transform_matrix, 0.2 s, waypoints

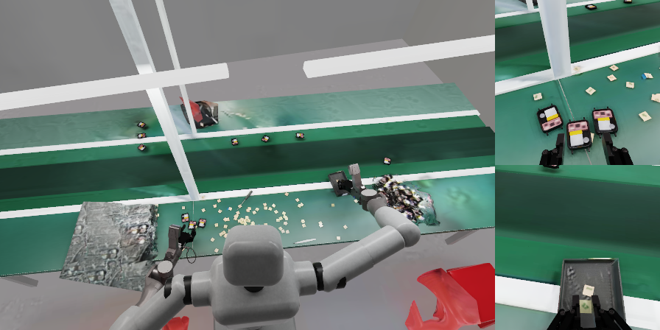R 531 -527 50, 77 13 -62, 16 -99 0, 14. L 344 282 58, 86 -29 -42, -32 -95 0, 46. Camera -179 17 1318, 57 -3 -82, -9 -100 -2
right matrix: 0.615 0.164 0.771 0.531 0.100 -0.986 0.130 -0.527 0.782 -0.003 -0.623 0.050; gripper: 0.014
left matrix: 0.393 -0.324 0.860 0.344 -0.136 -0.946 -0.294 0.282 0.909 -0.001 -0.416 0.058; gripper: 0.046

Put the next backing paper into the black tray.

right matrix: 0.619 0.169 0.767 0.536 0.108 -0.986 0.130 -0.532 0.778 0.002 -0.629 0.029; gripper: 0.011
left matrix: 0.392 -0.322 0.861 0.344 -0.135 -0.947 -0.293 0.282 0.910 -0.001 -0.415 0.058
